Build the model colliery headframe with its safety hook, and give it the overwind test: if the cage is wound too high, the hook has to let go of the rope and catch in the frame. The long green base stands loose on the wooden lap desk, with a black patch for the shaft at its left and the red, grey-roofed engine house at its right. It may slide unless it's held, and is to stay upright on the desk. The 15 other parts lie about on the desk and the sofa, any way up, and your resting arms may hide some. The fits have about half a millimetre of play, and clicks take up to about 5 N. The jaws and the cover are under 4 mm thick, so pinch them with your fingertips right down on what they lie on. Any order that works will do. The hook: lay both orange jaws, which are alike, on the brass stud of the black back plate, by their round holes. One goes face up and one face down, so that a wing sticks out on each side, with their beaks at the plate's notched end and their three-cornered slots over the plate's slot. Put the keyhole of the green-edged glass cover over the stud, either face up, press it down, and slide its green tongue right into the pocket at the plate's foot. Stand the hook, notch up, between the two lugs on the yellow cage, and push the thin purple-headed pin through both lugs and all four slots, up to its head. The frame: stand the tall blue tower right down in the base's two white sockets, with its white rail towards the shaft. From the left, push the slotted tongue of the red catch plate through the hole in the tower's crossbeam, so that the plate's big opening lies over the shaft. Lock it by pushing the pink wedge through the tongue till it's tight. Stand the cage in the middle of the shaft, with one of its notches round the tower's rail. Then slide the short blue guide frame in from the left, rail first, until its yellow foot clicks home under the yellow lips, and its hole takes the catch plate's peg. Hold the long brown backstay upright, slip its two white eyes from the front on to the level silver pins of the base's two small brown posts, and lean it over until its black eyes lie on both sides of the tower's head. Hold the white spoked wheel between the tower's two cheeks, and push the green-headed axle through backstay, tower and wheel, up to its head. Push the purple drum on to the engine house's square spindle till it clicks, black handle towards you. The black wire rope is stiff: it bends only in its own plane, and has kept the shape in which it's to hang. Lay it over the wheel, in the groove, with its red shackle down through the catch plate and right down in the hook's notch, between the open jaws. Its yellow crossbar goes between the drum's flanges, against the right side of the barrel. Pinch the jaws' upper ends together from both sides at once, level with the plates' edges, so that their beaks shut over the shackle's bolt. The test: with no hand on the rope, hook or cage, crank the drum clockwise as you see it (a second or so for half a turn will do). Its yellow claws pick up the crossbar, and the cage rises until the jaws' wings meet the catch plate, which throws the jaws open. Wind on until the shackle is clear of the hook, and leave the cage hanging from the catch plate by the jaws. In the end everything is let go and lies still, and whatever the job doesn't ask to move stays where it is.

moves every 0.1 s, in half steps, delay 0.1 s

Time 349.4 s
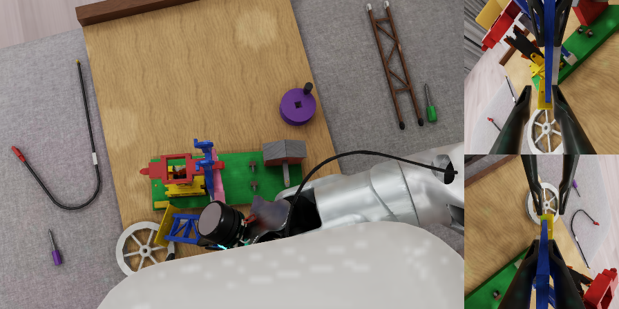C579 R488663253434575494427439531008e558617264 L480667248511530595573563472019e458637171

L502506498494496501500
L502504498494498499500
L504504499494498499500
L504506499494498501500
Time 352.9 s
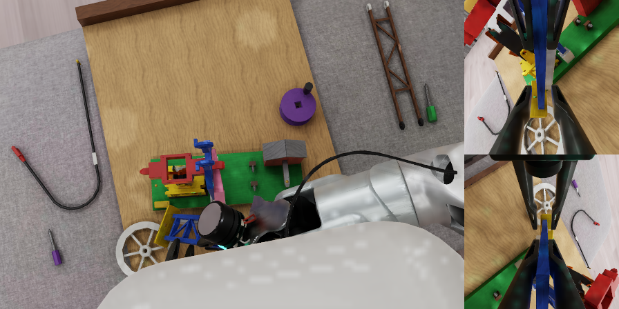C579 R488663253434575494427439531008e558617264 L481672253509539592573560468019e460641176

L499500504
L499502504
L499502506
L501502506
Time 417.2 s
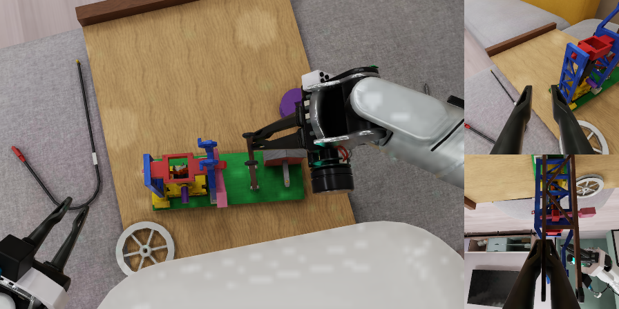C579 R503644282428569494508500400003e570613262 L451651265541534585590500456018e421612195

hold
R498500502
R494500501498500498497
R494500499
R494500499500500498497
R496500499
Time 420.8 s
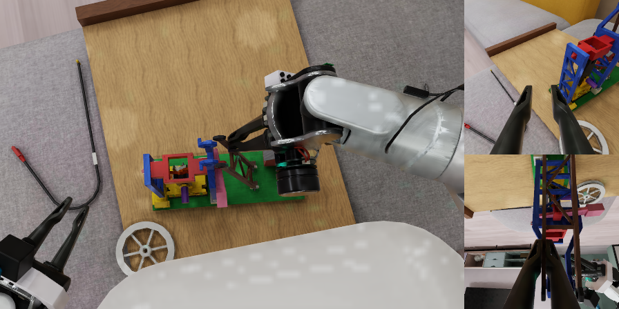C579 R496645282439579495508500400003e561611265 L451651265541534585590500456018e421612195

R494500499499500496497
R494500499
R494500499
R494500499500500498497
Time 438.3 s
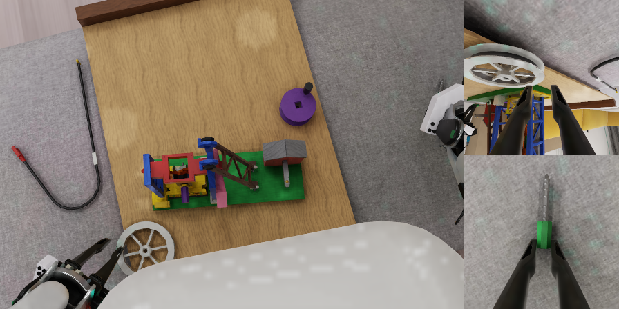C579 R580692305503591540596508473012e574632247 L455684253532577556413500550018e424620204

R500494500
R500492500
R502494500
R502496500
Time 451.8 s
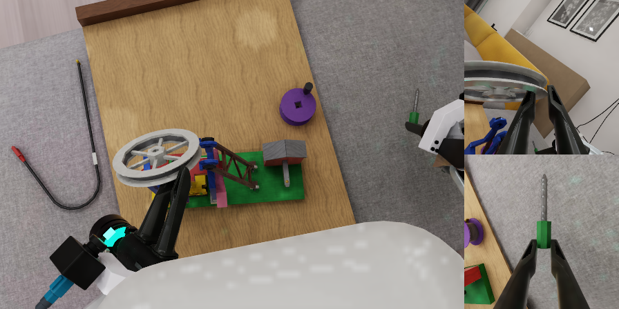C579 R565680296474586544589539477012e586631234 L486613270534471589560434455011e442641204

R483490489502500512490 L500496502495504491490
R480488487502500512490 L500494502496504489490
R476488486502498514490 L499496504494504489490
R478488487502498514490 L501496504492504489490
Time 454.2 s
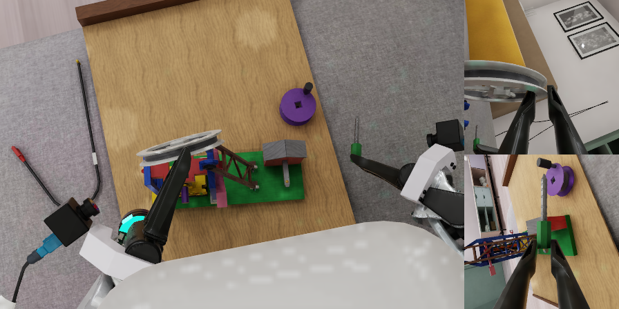C579 R538664281431555547555582485012e585635219 L488611273541478589515406470011e451646205

R481488489502498510490 L499500504495504491490
R479486489502500512490 L499498504495506491490
R478486487502500514490 L499500504494506489490
R478486487502498514490 L499500504494506489490
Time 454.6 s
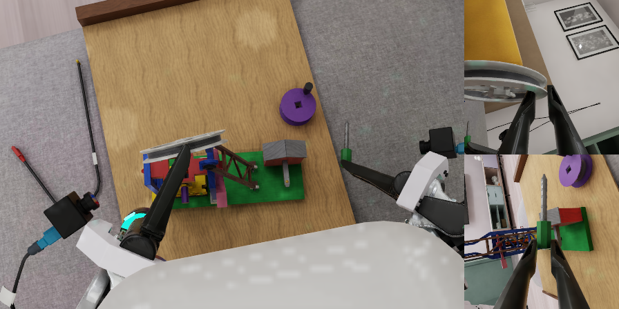C579 R534662278426548547548587487012e584636217 L488610274543479588508404473011e453646206

R476486486502498514490 L501500504494506489490
R479490489502500512490 L499498504495504491490
R479490489502500512490 L499498504495504491490
R478486487502498514490 L501498504495506491490
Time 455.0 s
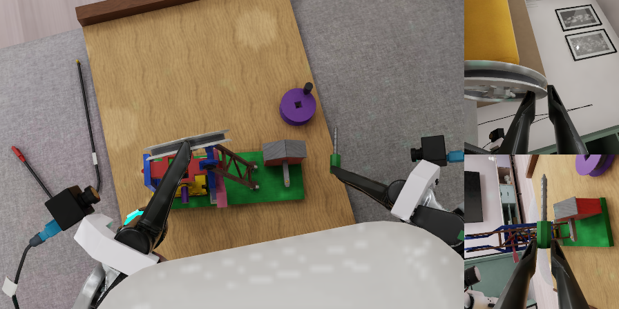C579 R530659276421540547540591489012e583637215 L488610275545479587500403477011e454646206

R476486484500498514490 L501498504494506489490
R476486484500498514490 L499500504494506489490
R476486486502498514490 L499500504494506489490e491496505
R481490489502498512490 L500498502495504491490e487496506
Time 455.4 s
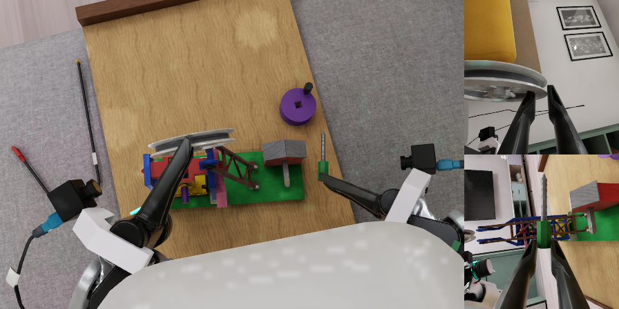C579 R525656273417531546531595490012e581639213 L488610275548479586491402481011e455647207

R481490489502498512490 L502498502497506493490
R478486487502498514490 L502498502496506489490
R476484484502500514490 L499498504494506489490
R476486486500500514490 L499500504494506489490
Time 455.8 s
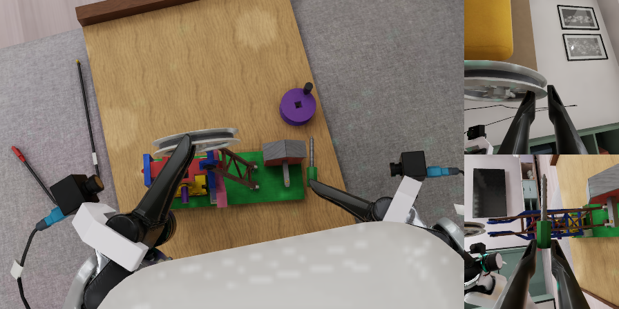C579 R521653271414523546522597492012e579640211 L489610276550479584484402486011e454646208

R476486486502498514490 L499498504496506489490
R481488489502498512490 L499498504495504491490e487494506
R482490487500498512490 L499502504495504491490e483494506
R478486487502498514490 L502504502497506493490
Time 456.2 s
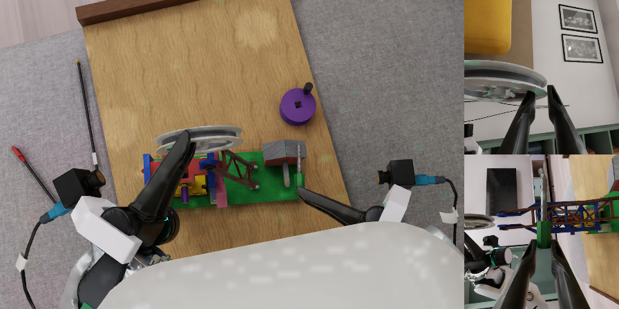C579 R517651268412514545513599493012e576641209 L489610277551479583476403490011e454646209

R476486486502500514490 L502506502497506493490
R478486487502500514490 L499506504495504491490
R478486487502498514490 L499506504495504491490
R481488489502498510490 L500504502497504493490
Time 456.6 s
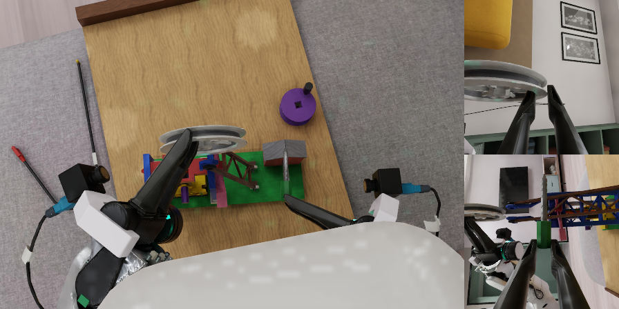C579 R513648265411505545502600495012e574642207 L489611277554478581470405494011e453646209

R481488489502498510490
R478486487502500514490
R476486484502500514490
R478486485502498514490
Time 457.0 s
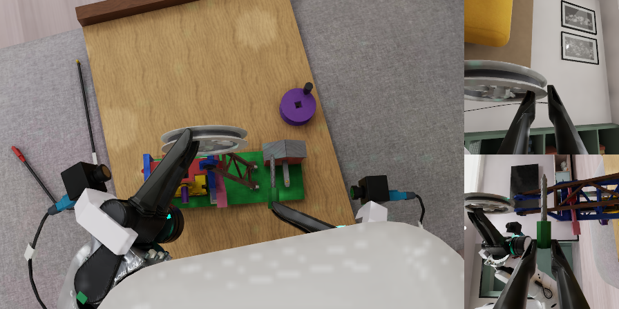C579 R508645263410496544494600496012e571643206 L489612277554478581469405495011e454646209

R478486487502498514490
R481490489500498510490
R481490489500498510490
R479486489502500514490
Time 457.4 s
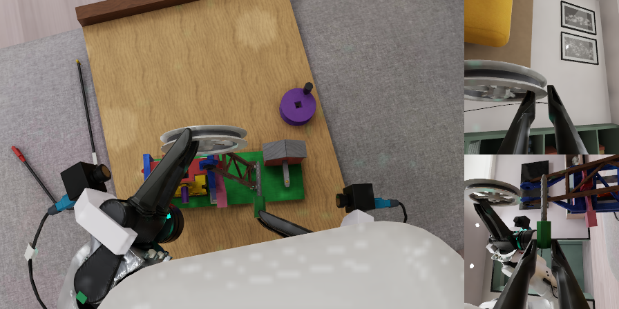C579 R504643260410488543485599497012e568644205 L489612277554478581468405495011e454646209

R477486489502500514490
R480488487502498512490
R483490489500498510490
R485490492501500508490
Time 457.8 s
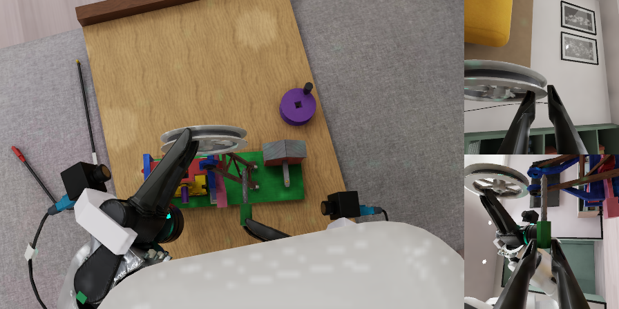C579 R500640258412479542476597498012e565645204 L489612277554478581468405495011e454646209

R485490492503500509490
R491496495501500506490
R490496497499498504490
R488494496501498506490
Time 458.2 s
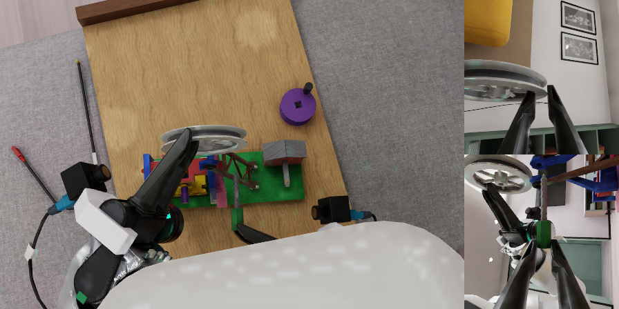C579 R498639256413474542471596499012e563645203 L489612277554478581468405495011e454646209

R488492496501500506490
R489494494
R490494497501500504490
R492494497
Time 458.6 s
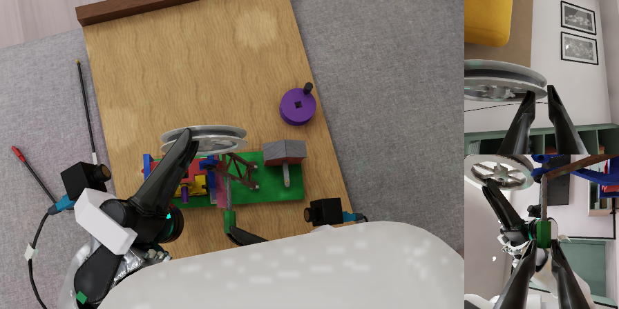C579 R496637256414471541468595499012e561645203 L489612277554478581468405495011e454646209

R492494497501498504490
R492494497
R492496497499500504490
R492496497
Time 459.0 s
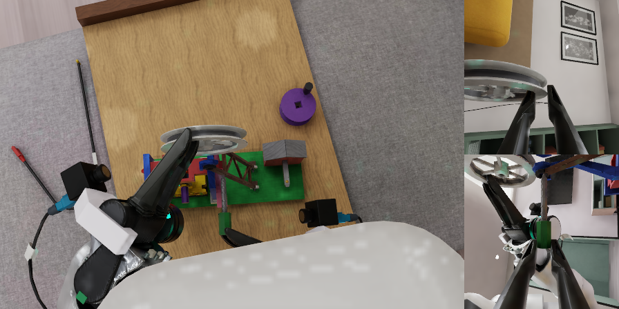C579 R495637255414469541466594499012e560646203 L489612277554478581468405495011e454646209

R494498497501500504490e504502511
R494498499e506502513
R494498499
R494496497
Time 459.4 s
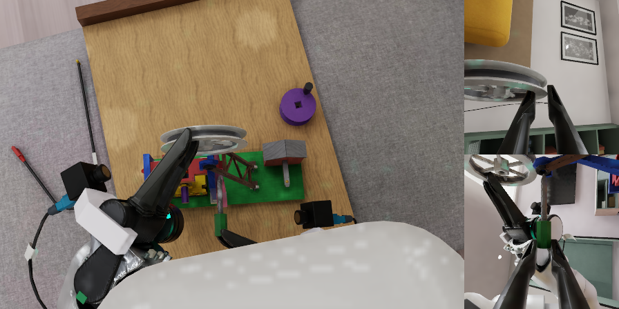C579 R494636255415467541464593500012e560646204 L489612277554478581468405495011e454646209

R494496497500498502490
R494496497
R494498499499500504490
R494498499
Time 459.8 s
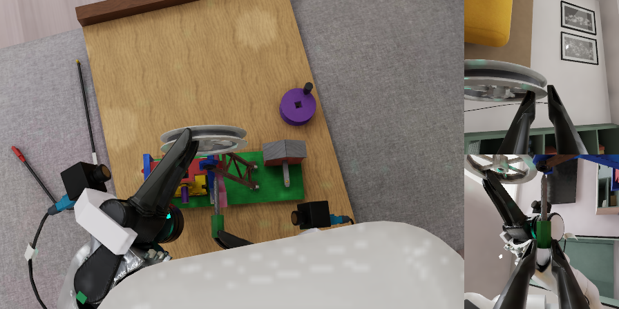C579 R493636254415466540463593499012e560646205 L489612277554478581468405495011e454646209

R496498499e510502514 Le506502499
R496496497e510502516
R496496497502498502490
R496498497
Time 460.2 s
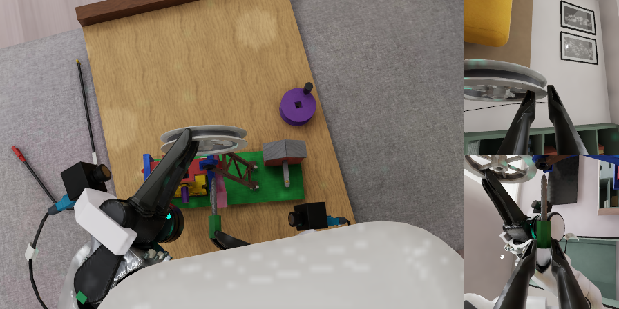C579 R492635254416465541462592499012e561646206 L489611277554478581468405495010e454646208

R498498500
hold
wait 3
L500502498500500498490
L500504498499498496490
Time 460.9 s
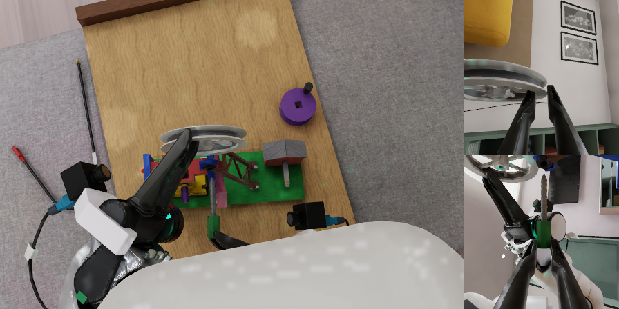C579 R492635254416465540461592499012e560647206 L489612277554478581468405495010e454646208

hold
L502502498
L500502498
L500504498
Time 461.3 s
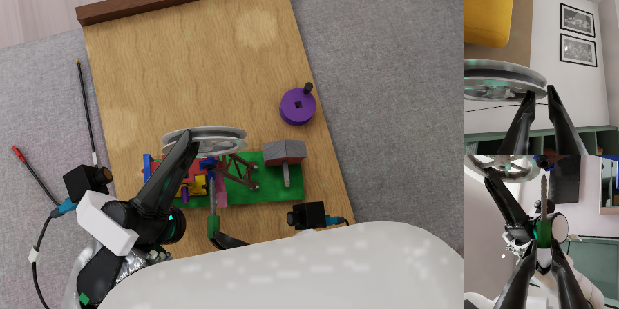C579 R492635254416465540461592499012e560647206 L489612277553478582467406496010e455647207

L500506500
L500506500
L502506498
L502506498
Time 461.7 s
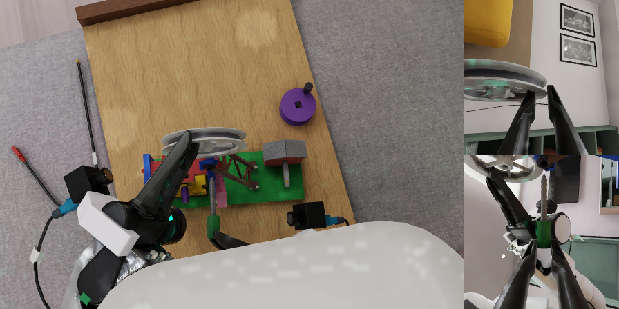C579 R492635254416465540461592499012e560647206 L489613277553477582467406496010e455647207

L500506500
L500506500
L500506500
L500506498
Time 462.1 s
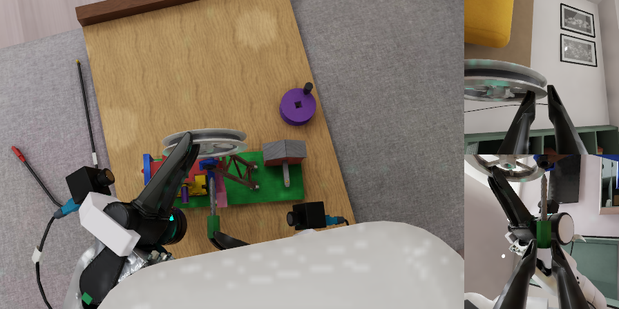C579 R492635254416465540461592499012e560647206 L489614277553477582467406496010e455647206

L500506498
L502506500
L502506500
L500504500
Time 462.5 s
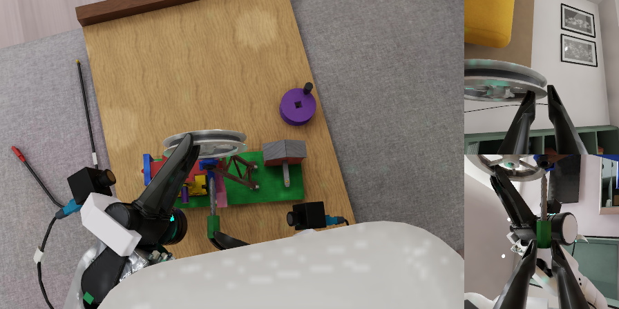C579 R492635254416465540461592499012e560647206 L489616277553477582467406496010e455647205

L500506498
L500506498e511504494
L500506500e511504494
L500506500
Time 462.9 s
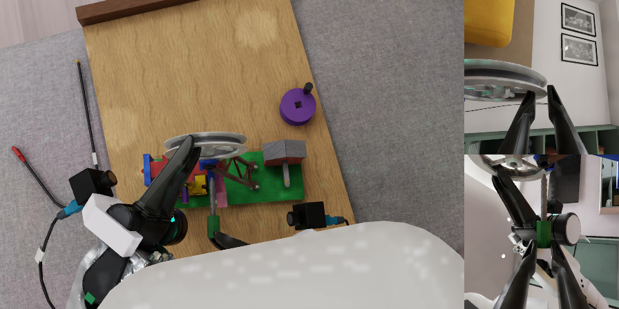C579 R492635254416465540461592499012e560647206 L489617277553477581467406496010e455647205

L500504500
L500504500
L500506500
L500506498
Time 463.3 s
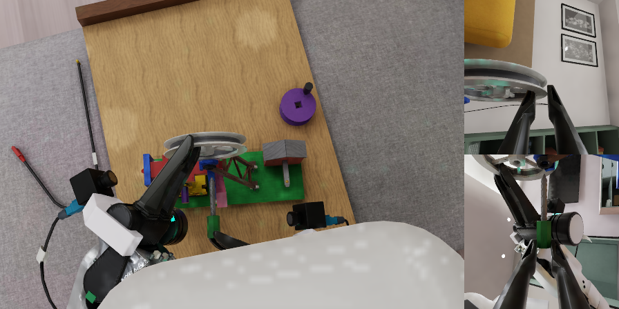C579 R492635254416465540461592499012e560647206 L489618277553477582467406496010e456647204

L502506498
L502506500
L500506500
L500504498
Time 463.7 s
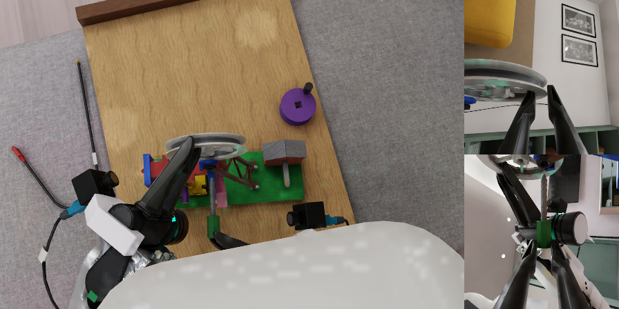C579 R492635254416465540461592499012e560647206 L489619277553477582467406496010e456647204

L500506498
L500506500
L500506500
L502506498
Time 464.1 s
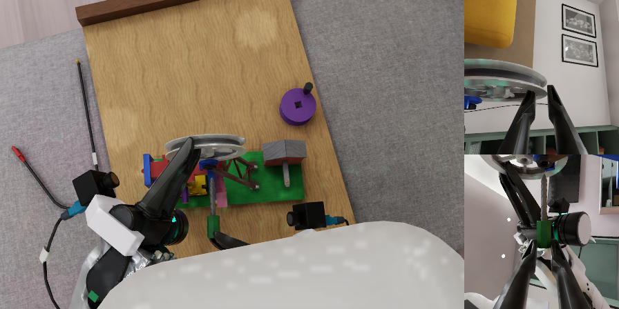C579 R492635254416465540461592499012e560647206 L489620277553477582467406496010e456647203

L502506498
L500506500
L500504500
L500504498
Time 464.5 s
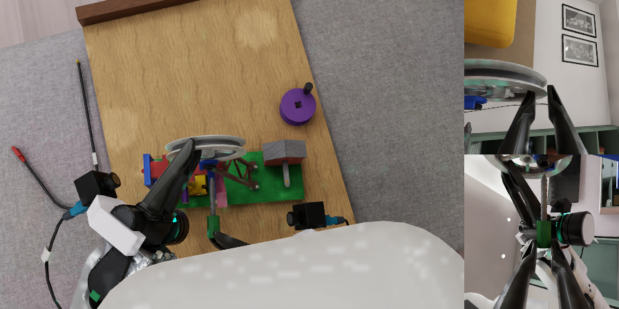C579 R492635254416465540461592499012e560647206 L489621277553477582467406496010e456647202

L500506498
L500506500
L502506500
L502506498
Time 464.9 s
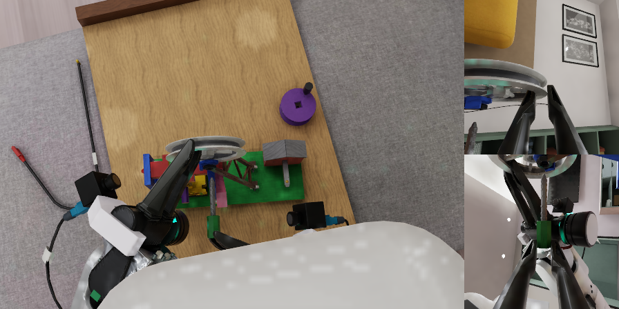C579 R492635254416465540461592499012e560647206 L489622277553477582467406496010e456647202

L500506498
L500506500
L500506500
L500506498
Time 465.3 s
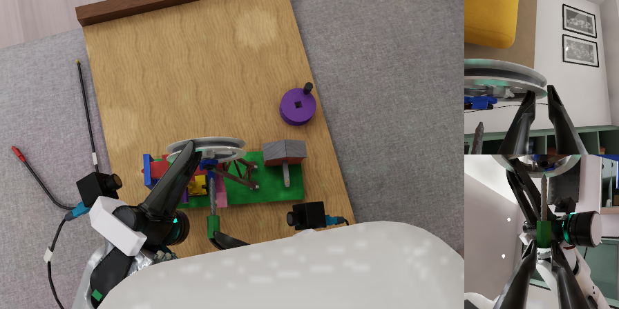C579 R492635254416465540461592499012e560647206 L489623277553477582467406496010e456647202

L500506498
L502506500
L502506500
L500504498
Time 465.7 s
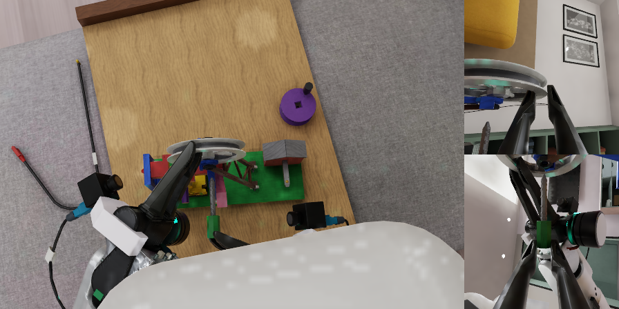C579 R492635254416465540461592499012e560647206 L489624277553478582467406496010e456647201

L500504498
L500504500
L500506500
L502506498
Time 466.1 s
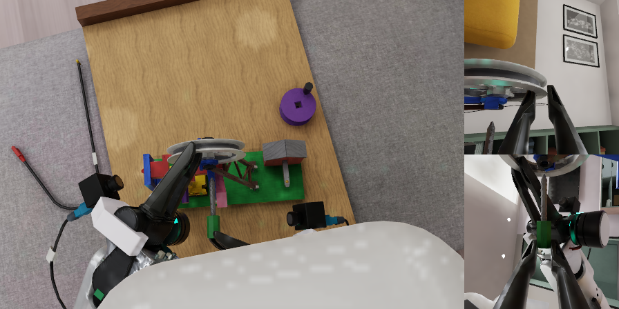C579 R492635254416465540461592499012e560647206 L489625277553477582467406496010e456647201

L502506498
hold
hold
hold
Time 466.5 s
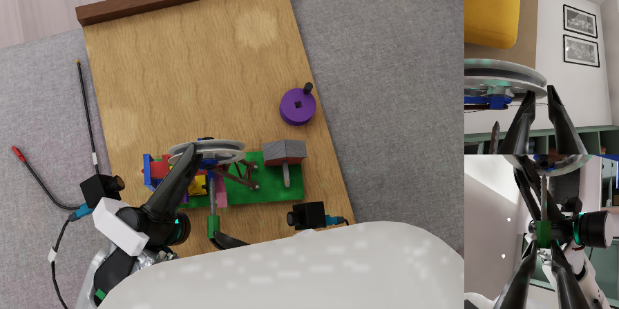C579 R492635254416465540461592499012e560647206 L489626277553477582467406496010e456647201

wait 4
L500500500500502498490
L500498500
hold
hold
hold
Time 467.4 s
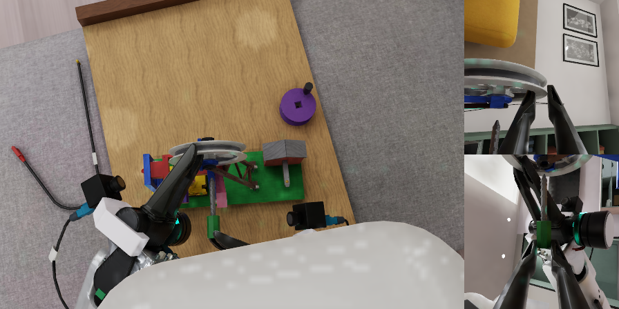C579 R492635254416465540461592499012e560647206 L489626277554477581466406496010e456647201

hold
R500500500500498500490
R500500502498496498490
R499500504496494497490
R501498506
R501500506
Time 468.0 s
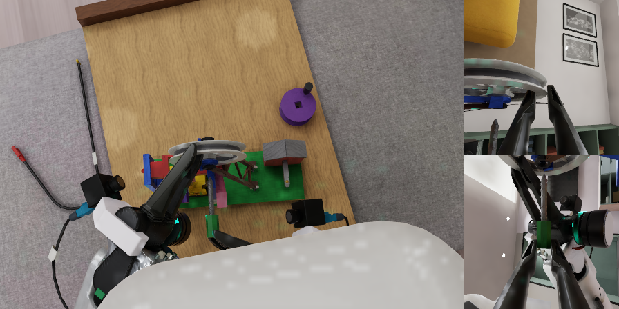C579 R492635255414466539462592497012e561647207 L489626277554477581466406496010e456647201

R501500506
R499502506
R499502506
R499500506
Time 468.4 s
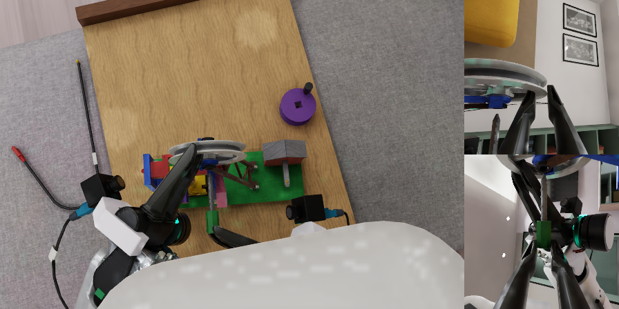C579 R492635256414466538462592497012e561647208 L489626277554477581466406496010e456647201

R499500506
R499502506
R501502506
R501500506
